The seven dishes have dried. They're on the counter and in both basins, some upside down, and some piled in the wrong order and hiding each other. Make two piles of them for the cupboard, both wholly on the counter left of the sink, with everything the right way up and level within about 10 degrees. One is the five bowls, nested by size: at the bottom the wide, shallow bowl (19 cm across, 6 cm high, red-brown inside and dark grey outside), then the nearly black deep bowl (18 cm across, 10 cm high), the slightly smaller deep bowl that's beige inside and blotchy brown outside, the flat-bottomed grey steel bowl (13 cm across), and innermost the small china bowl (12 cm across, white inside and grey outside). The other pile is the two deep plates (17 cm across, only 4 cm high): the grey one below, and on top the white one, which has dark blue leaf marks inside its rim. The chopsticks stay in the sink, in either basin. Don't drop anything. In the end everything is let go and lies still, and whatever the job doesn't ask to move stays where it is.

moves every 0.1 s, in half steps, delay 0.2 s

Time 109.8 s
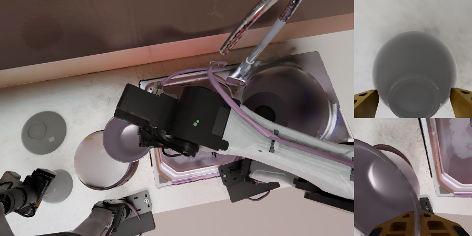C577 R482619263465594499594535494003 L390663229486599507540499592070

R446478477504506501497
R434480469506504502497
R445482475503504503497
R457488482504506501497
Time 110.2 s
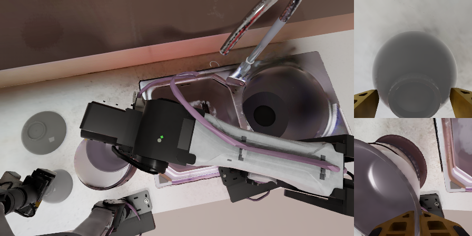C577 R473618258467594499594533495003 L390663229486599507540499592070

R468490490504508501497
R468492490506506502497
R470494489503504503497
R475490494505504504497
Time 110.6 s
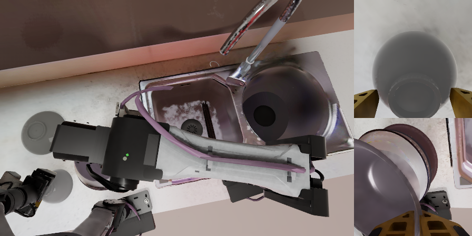C577 R466620253470595499595530494003 L390663229486599507540499592070

R476484497505504506497
R478482497505502506497
R480482498505502506497
R480486498505502504497
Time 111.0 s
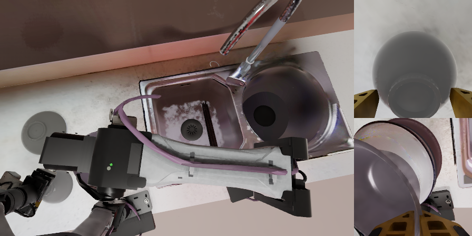C577 R463622251472596499596528494003 L390663229486599507540499592070

R482486498
R485484500503502505497
R491482503503502505497
R494478506504502508497
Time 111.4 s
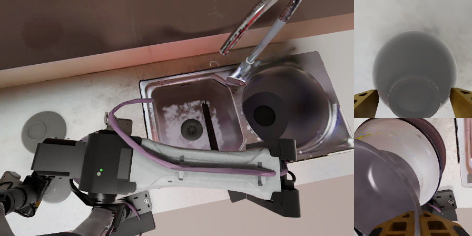C577 R460623249473596500596527494003 L390663229486599507540499592070

R492478506504502508497
R492478506504502508497
R492478506504502508497
R494480505503502505497
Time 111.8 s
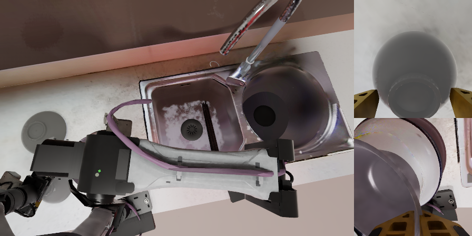C577 R460623249473596500596527494003 L390663229486599507540499592070

R497486503
R499494502
hold
hold
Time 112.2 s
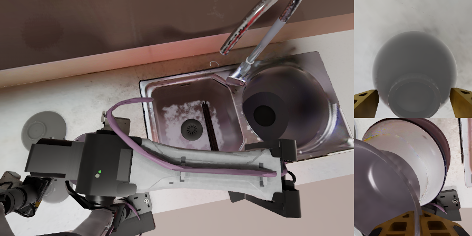C577 R459620250470595501595530493003 L390663229486599507540499592070

hold
hold
hold
hold
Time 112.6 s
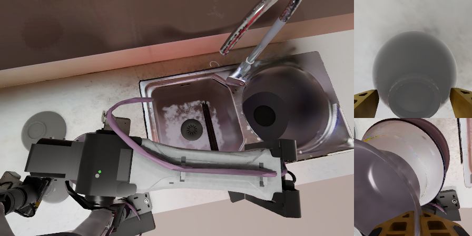C577 R459620250471596501595529493003 L390663229486599507540499592070

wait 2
R492520506502494494497
R484540512502488488497
R484562512502488488497
R491568510501488490497
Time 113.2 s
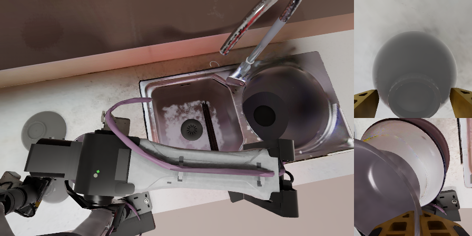C577 R459622250472596501596528494003 L390663229486599507540499592070

R498558508501492496497
R496546505
R494536505
R494528505500496506497
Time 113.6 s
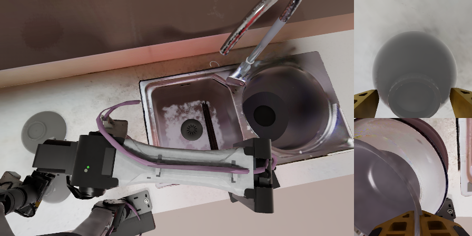C577 R458632251479598501598521498003 L390663229486599507540499592070

R494518505500498506497
R496510505500498508497
R499506504500498508497
R501510504500498506497
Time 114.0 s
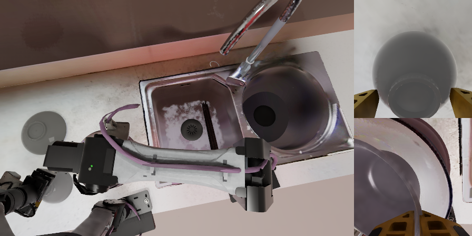C577 R457638251480598501598520499003 L390663229486599507540499592070

R503506503500498506497
R501498504500498506497
R503494505500498506497
R503488503500498506497
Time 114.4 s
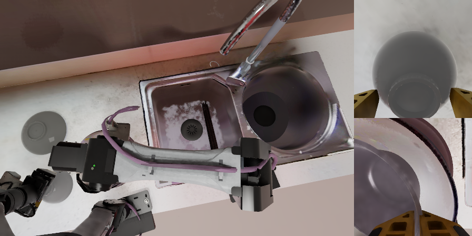C577 R457642251480598501598520499003 L390663229486599507540499592070

R505490504500498506497
R507490504
R507488504
R505484504
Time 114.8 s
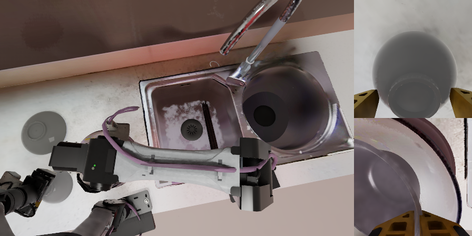C577 R457642251479598501598521499003 L390663229486599507540499592070

R501486503
R501494498
hold
R501506498
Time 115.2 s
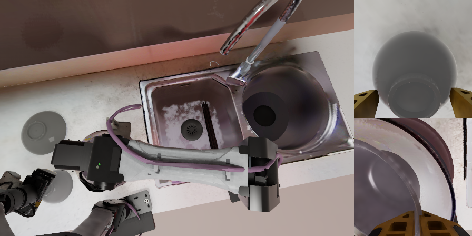C577 R457640251477597501597523499003 L390663229486599507540499592070

R501506498
R499504497
R499504497
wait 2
R500502500498500499522 L500500500500500500460
R500502500499500497522 L500498500500500500460
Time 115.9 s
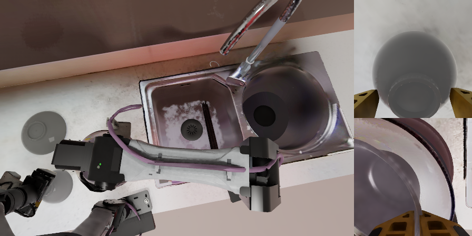C577 R457640251476597501597524500003 L390663229486599507540499592070

R500502500501500498515 L500500500500500500460
L500500500500500500460
L498500499500500500460
L500498500500500500460
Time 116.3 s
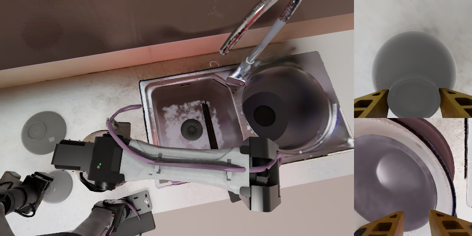C577 R457640251476597500597524500024 L390663229486599507540499592047

R496502501
R489500501
R496476501
R508456502
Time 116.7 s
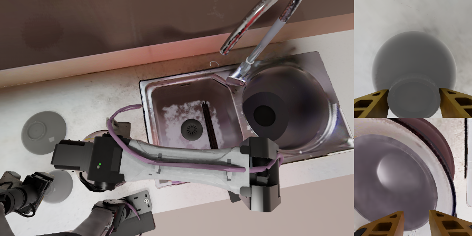C577 R457640251476597500597524500024 L390663229486599507540499592047

R520438502 L498492499
R525438501 L498486499
R529446501500500494500 L497482501
R527466500500500492500 L496480501
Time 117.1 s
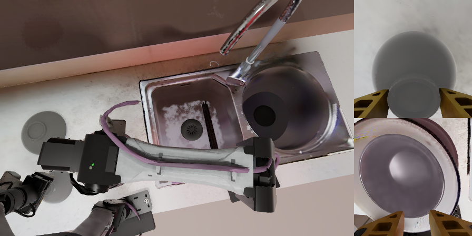C577 R455633251474597500597526500024 L390663229486599507540499592047

R525476500500500492500 L491476503
R521478500500500492500 L489476503
R516478501500500494500 L484476503503500505490
R512482502 L484476503502500507490
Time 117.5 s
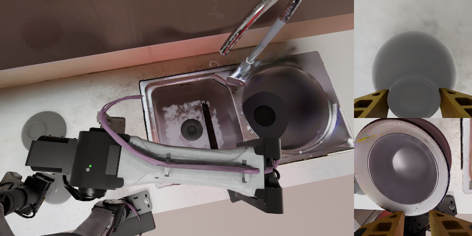C577 R458624251474597500597526500024 L392662228489599506540499592047

R512492502500500492500 L486478504502500507490
R510496501500500492500 L486478504
R508494500500500494500 L484478503
R508492500500500494500 L484478503
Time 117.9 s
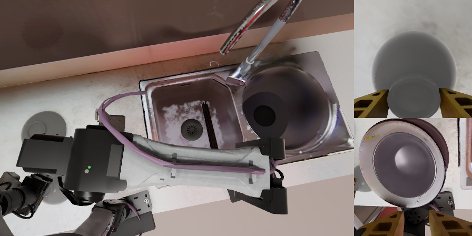C577 R458620251474596500596526500024 L392661228488599506540499592047

R508496500500500494500 L484480503
R506504502500500494500 L484482503
R506510502500500494500 L484484503
R504512501500500494500 L484484503
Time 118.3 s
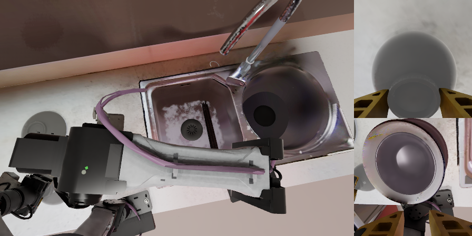C577 R459617251474597500597526500024 L392660228488599506540499592047

R502510501 L486486504
R501510503 L491492501
R501508503 L496496501
hold
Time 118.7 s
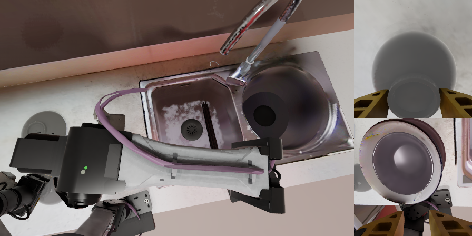C577 R460618251476597500597524500024 L390658229486599507540499592047

hold
hold
hold
R496498511503494509511 L501486517506502494490
R494498525507488519511 L504472533514504490490
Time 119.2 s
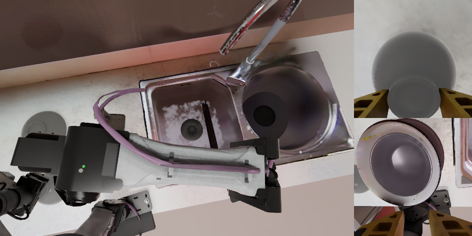C577 R460618251477597500597523500024 L390658229486599507540499592047

R492494539511482533506 L508458555522506484490
R486478546515478547500 L520458571528508477490
R476462545518474558500 L530462578530508470490
R465458544518470562500 L535462582532508466490
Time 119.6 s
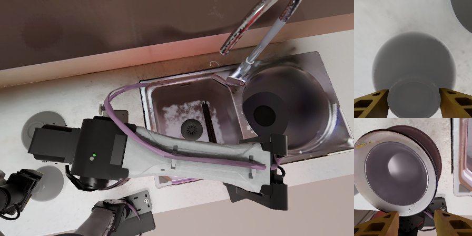C577 R461623255477597501597523503034 L388652232485598512542496591047

R464464529514476550500 L532478560523504472490
R461468530514476548500 L533478563524504470490
R463470532515474553500 L534476567527506468490
R473472521514478544500 L528482557522504471490
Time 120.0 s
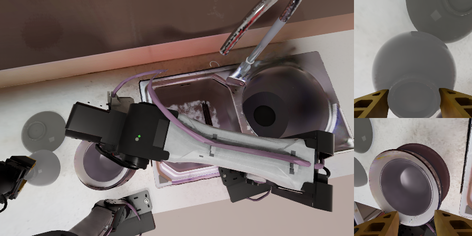C577 R462621263457590504590542515034 L388644243493597525545480587047

R475464528516476549500 L528480565525506472490
R470456530518474556500 L532476573527506468490
R475462534521470559500 L534472586532508466490
R475460540523470562500 L535468595534510465490
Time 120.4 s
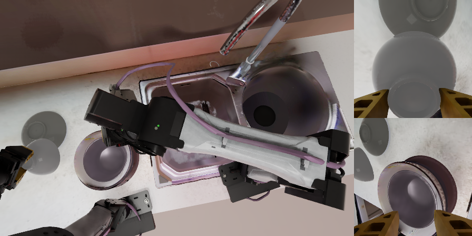C577 R460623268444583504581553524034 L390639251501594534546469583047

R470452537525468567500 L542470593533508462490
R469450532527466569500 L549472591533510460490
R473446532529464570500 L557474585532510458490
R476440530530464570500 L563474580532510458490
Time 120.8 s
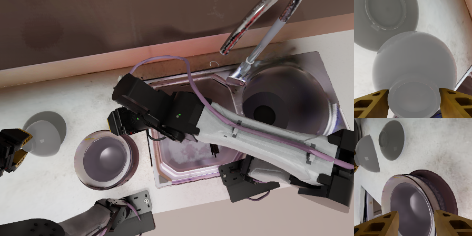C577 R460625276429570503566566535034 L392634263513588546546454576047

R478436529532464571500 L568472578530510457490
R482436524532464571500 L571472575531512455490
R487440521533462569500 L575470569531512455490
R489448522534462567500 L578470566531512455490
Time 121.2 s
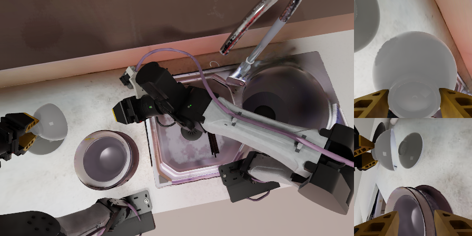C577 R459625284412548498541577548034 L400630276529578556543437565047

R494456519535464563500 L582470561529512455490
R500456515535464561500 L583472557529514453490
R505452510536464559500 L584474553528514452490
R510450507537466557500 L583478549526514451490
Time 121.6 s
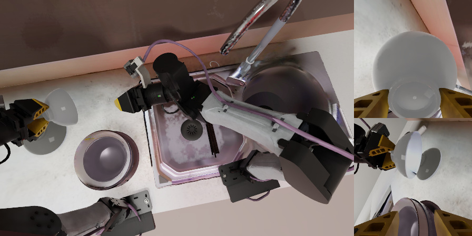C577 R458624292404525491515579559034 L410626285543566562538425554047

R510454495530472545500 L562486536519510458490
R512458487528474538500 L555484532519508460490
R515460486525476535500 L550486528518508462490
R513470492522478532500 L552486529518508464490
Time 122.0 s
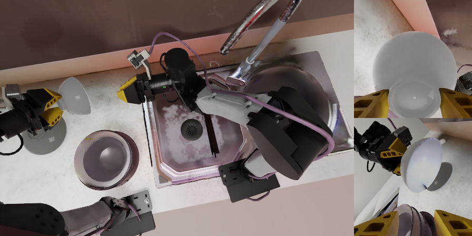C577 R458622297402506483493573568034 L420623291556553564531416544047

R513476493518484524500 L543488522515508467490
R513472492516486522500 L538490520512506468490
R512464489519488521500 L533490516511506470490
R509468492517488520500 L533492515511506470490
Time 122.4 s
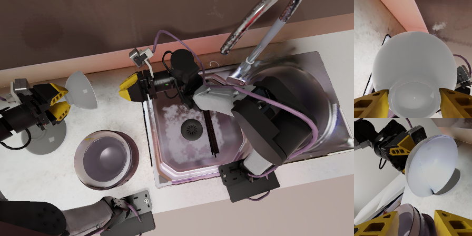C577 R459621298403498476481567571034 L425621294562545564526411538047

R508474496514490517500 L533494515510506469490
R508478496514490515500 L531494514509506471490
R508478494512490514500 L529494513509506471490
R508478496514490515500 L529494513509506471490
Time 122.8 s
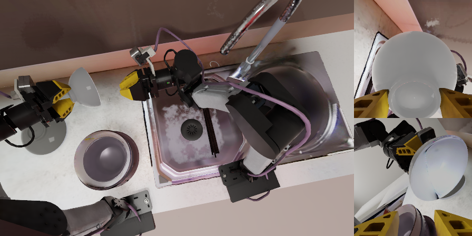C577 R460620298404493472474563573034 L428620296565540564523409534047

R506480494511492512500 L524498510506504473490
R507482492510494509500 L519500506506504475490
R505482489508496509500 L515500505503502476490
R505484491506496508500 L513500504503502478490
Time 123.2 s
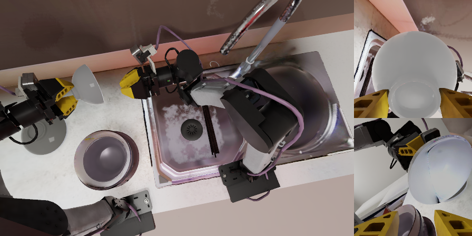C577 R460619299405490469470560574034 L430619297568537564520407532047

R505486491506496506500 L513500504505502478490
R504490493505496506500 L513500504505502478490
R502492494505496504500 L511500504503502482490
R501494496 L508494502504502487490
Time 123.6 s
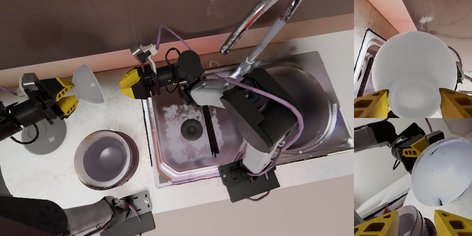C577 R461618298406489468468558575034 L431619297568535564519407531047

L506490502504500493490
L504492499
L503496499
L501496498
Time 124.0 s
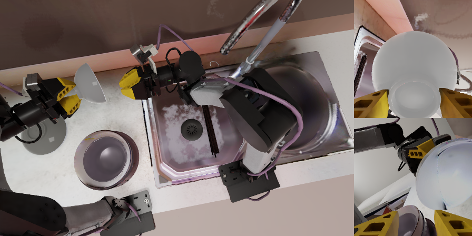C577 R461617298407488467466556576034 L432619298571530564513405530047

L501494498
L501496498
L501496498
L501496498
L501496498
L501496498
hold
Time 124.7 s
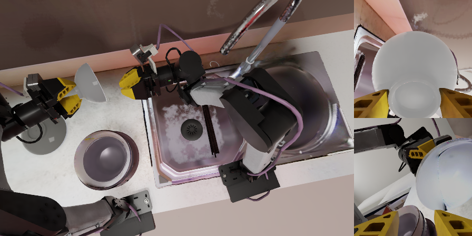C577 R461617298407488466466555576034 L432619298571528564511405530047

hold
hold
hold
hold
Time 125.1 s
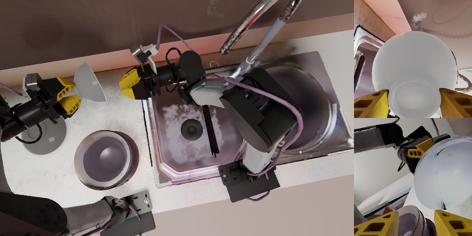C577 R461617298407488466466555576034 L432619298571528564512405529047

R485498495499498502500
R471494491499496504500
R457492489499496504500
R453492481497496503500
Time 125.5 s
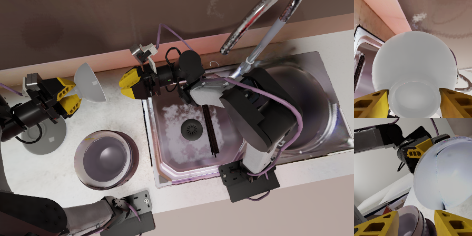C577 R460617298407488466465555576034 L432619298571528564512405529047

R459492483
R466494489
R470498495
R472500495
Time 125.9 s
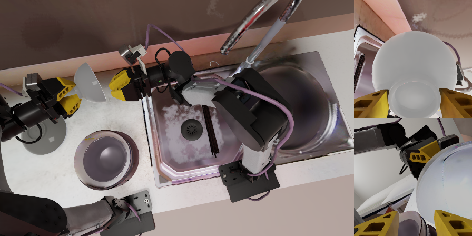C577 R454615295408487463462555574034 L432619298571528564512405529047

R475502494
R475504494
R477502493
R477502493
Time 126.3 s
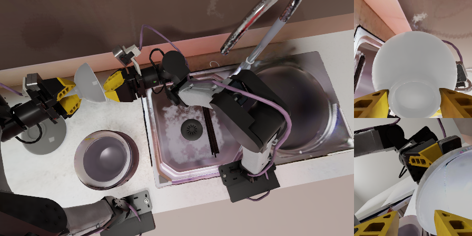C577 R451614294408486463462556574034 L432619298571529564512405529047

R483502495
R488502498
R492502500
R492502500
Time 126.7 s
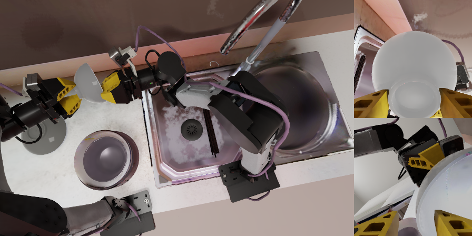C577 R449614294408487463463557573034 L432619298571529564512405529047

R492502498
R492502498
R494502498
R496500499
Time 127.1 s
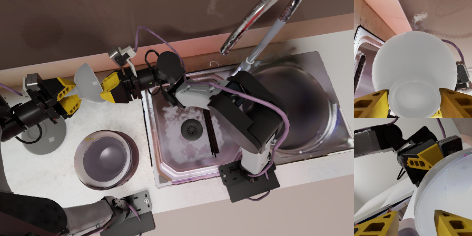C577 R448615294408487464463557574034 L432619298571529564512405529047

hold
hold
R501500498502500501465
R501500498502500501465
